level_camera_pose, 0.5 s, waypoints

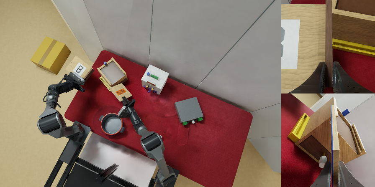R -128 1178 300, -48 15 87, 47 -79 40, 6. L -393 1118 414, 44 70 57, 79 0 -62, 8. Camera 1290, -1 96 27, 100 1 0
R468795325452515587547421540006 L402780354544570557579500438008

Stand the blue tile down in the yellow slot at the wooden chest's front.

R464793322448519583564444553000 L402780354544570557579501438000
